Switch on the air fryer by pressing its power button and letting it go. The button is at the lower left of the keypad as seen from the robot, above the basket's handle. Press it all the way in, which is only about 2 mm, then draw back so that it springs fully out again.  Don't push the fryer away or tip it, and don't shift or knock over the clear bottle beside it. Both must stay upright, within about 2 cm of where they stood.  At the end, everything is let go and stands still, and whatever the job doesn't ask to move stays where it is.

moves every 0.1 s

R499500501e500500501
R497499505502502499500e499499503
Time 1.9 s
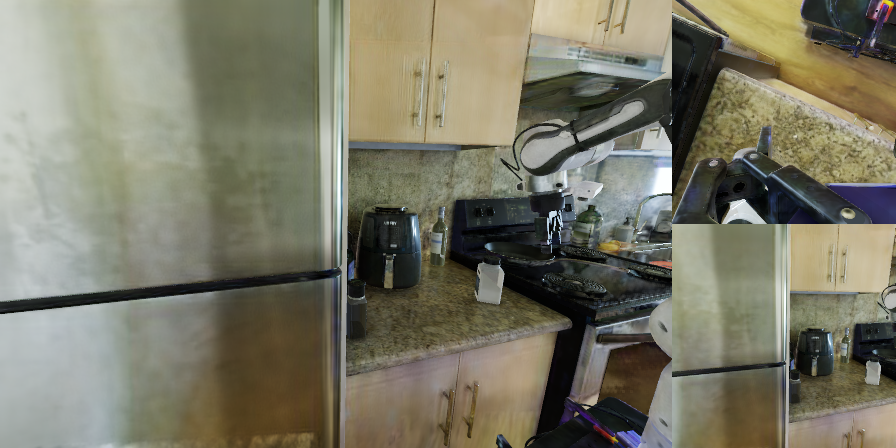C512 R652559415520597490421509439087e645473303

R493498512503504498500e499499506
R488497520506506497500e497498510
R482496530509509496500e496496516
R476494539511511495500e494496521
R471493545513513495500e493495525
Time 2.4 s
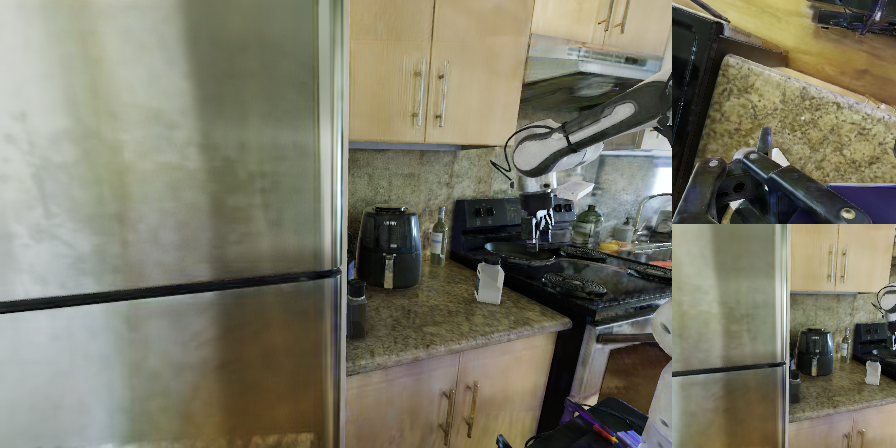C512 R647559422521598496417515447087e645472305

R466492551515514495500e491495529
R460492554517516495500e489495532
R454492556518516497500e487495534
R447492557519517498500e485496535
R440492557520517500500e483497536
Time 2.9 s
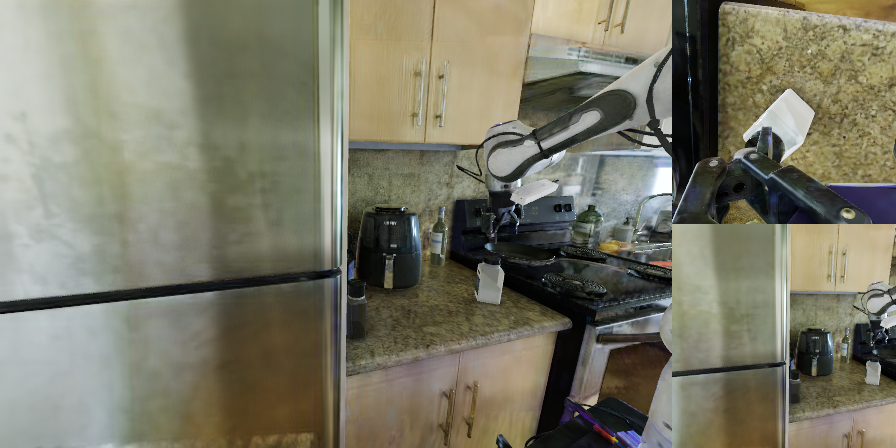C512 R630557439523596512409526467087e641471314

R434492556520518503500e482498537
R427493553520517505500e480499537
R423494550520517507500e479500536
R419495546519516509500e477502535
R416497541518515511500e476503534
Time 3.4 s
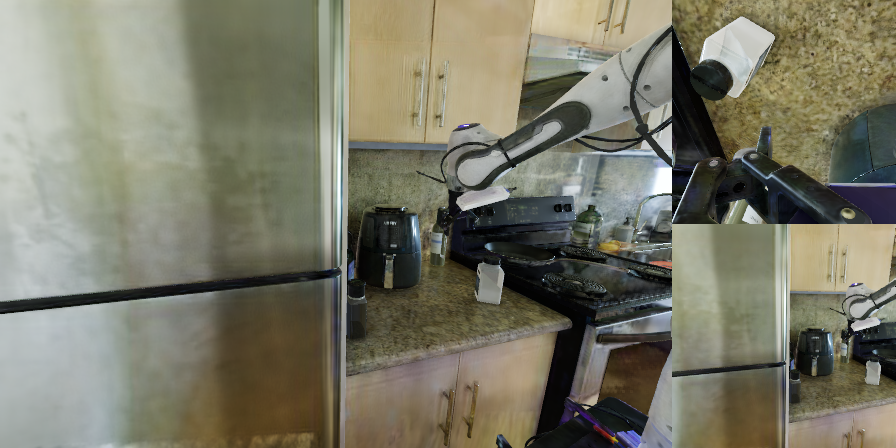C512 R601555454519593531403522492087e635470325

R414497536517514513500e476504532
R414498530515514514500e476505530
R416498525513513515500e476505528
R420499520512511515500e477506526
R425499516510510515500e479506523
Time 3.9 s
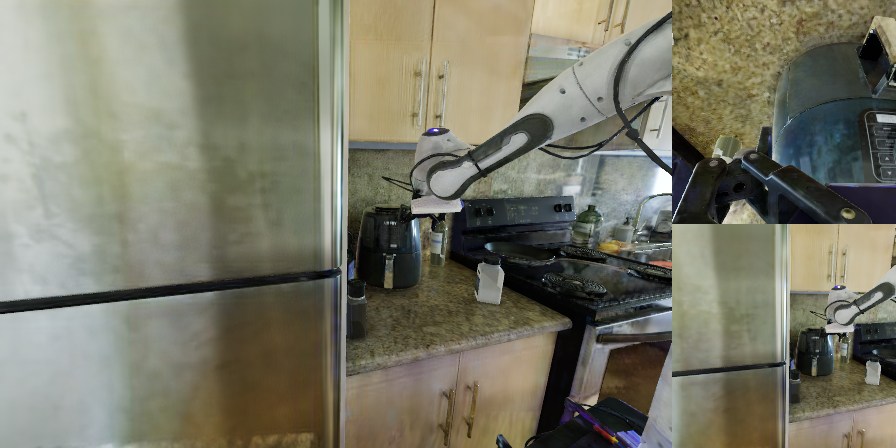C512 R570556461507589544401503509087e628472333

R432500512509509514500e481506520
R440499510507508513500e483506518
R450499508506507511500e485505515
R461498507505505509500e488505512
R473498507504504506500e491504509
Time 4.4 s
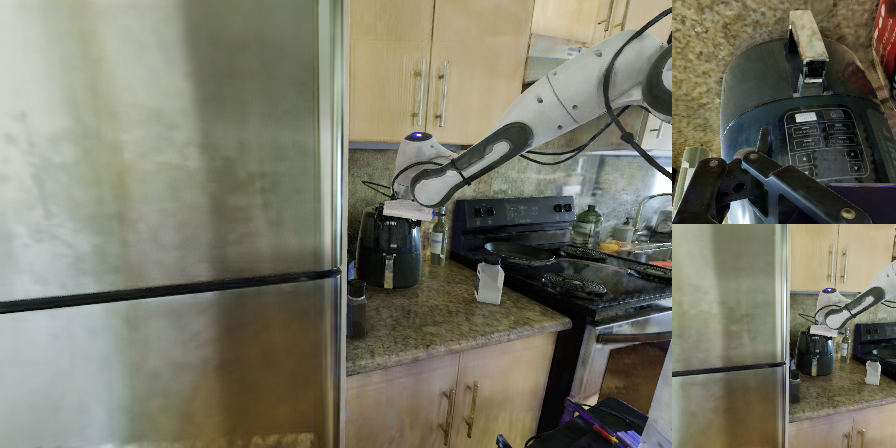C512 R550557462498587550402488517087e623473338

R484497507503502503500e494503507
R491497507502501502500
R495497508
R496497507
R497497507
R497498507
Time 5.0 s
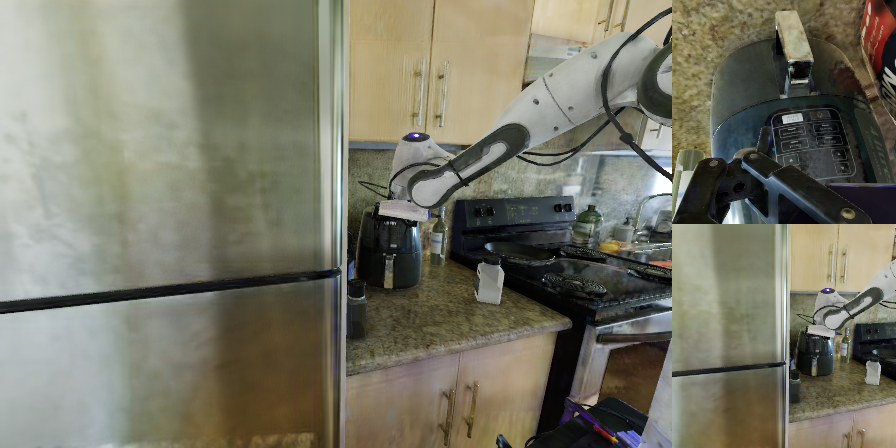C512 R548556462496586550403485518087e622474339

R498498506
R498499505
R499500503
hold
hold
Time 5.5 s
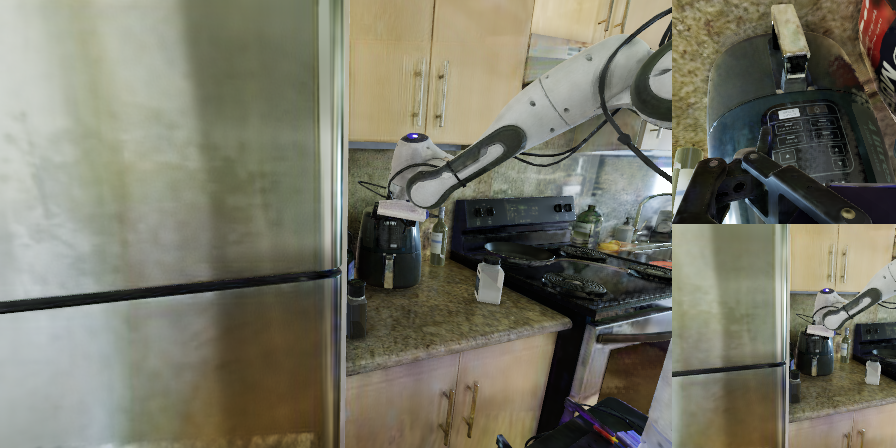C512 R547556464496586551403485518087e621474340

hold
hold
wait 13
R499513502500501500460
R497526506500502500460
R495539509500502500460
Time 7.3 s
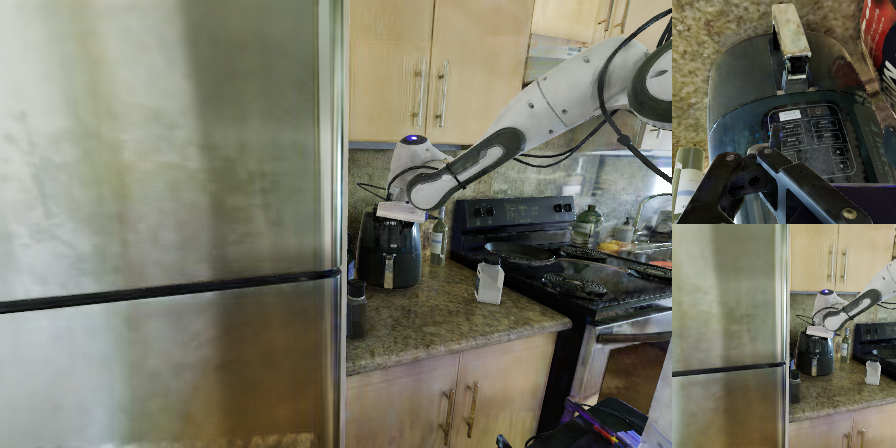C512 R547557464497585552403485519073e621474340

R493548511499502500460
R494539509499501500460
R496533512499501500460
R497525515500500501460
R497516514501500501467
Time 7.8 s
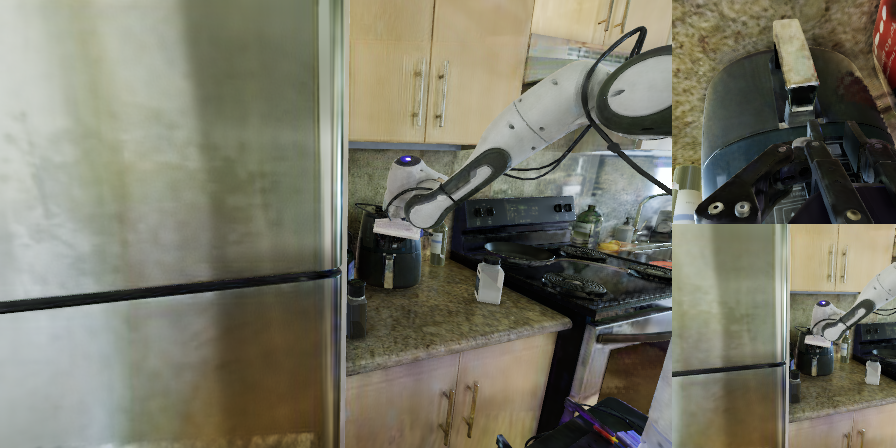C512 R546571467498586551403486520017e617477347

R497512517501500501478
R498510518500500500488
R498507519
R499505520
R499504516
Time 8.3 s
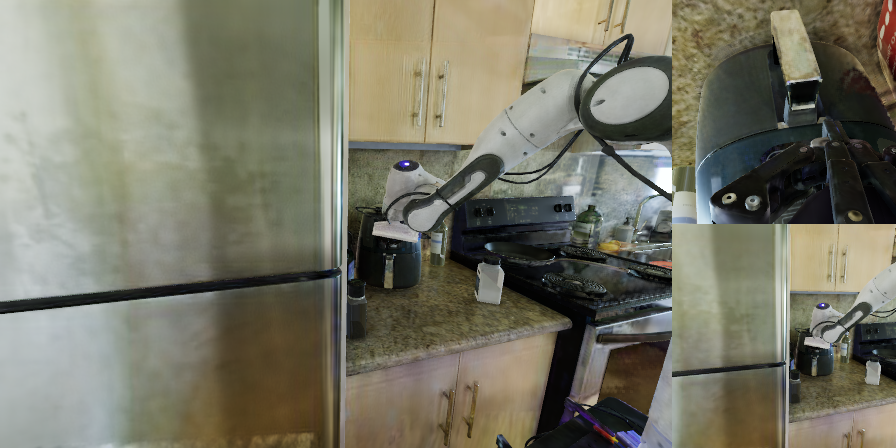C512 R546573471498586551403485521000e615479350

R499504516
R499503515
R499503514
R500503514
R500504515
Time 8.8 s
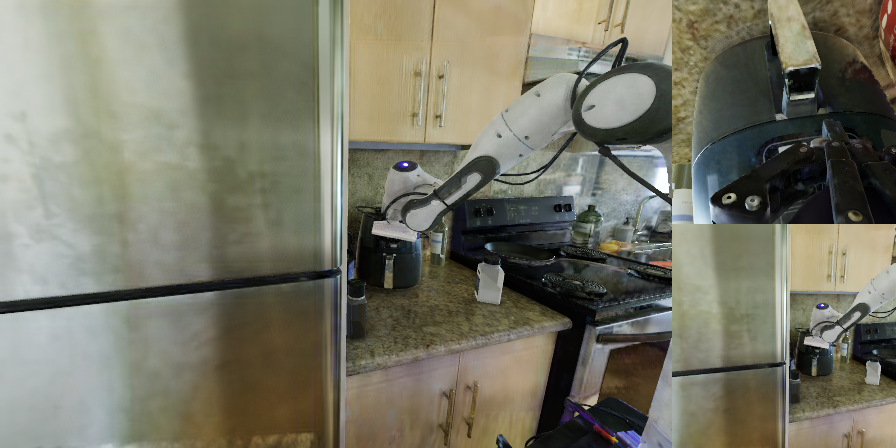C512 R547573475498585552404485522000e614480352

R500504514
R500504511
R499504509
R499504507
R499503507
R499503507
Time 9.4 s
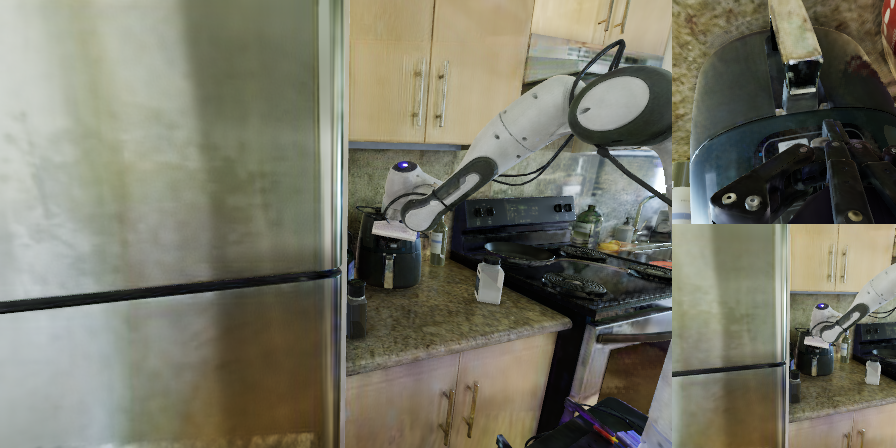C512 R547573476499585552404485522000e614480353

R499503507
R499503507
R499503507
R500502507
R501501507
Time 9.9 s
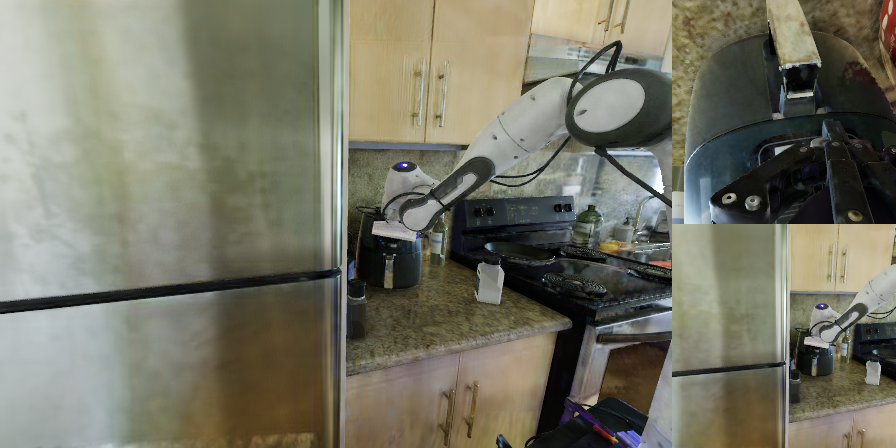C512 R546574476498586551403485520000e614481354

R502499506
R502499506
R502498506
R499497492501501500540
R495495477501501500540
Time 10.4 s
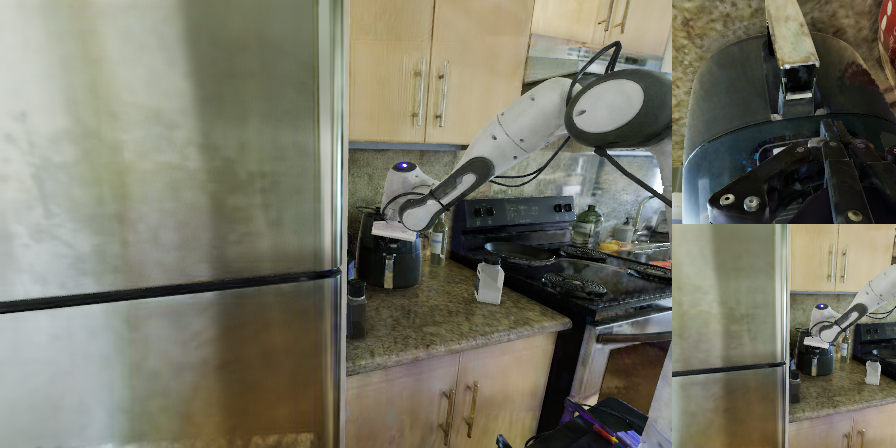C512 R546575476497586550403485520008e614481354

R495495473501501500540
R496481464501501500540
R499467456501502500540
R504457454501502500540
R510453452500503499540
